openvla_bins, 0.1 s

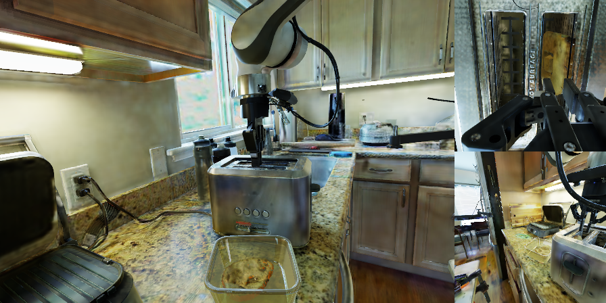R 78 26 590, 6 99 12, -40 13 -91, 19. Camera 341, -8 -98 -17

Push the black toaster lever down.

132 120 125 129 128 129 52
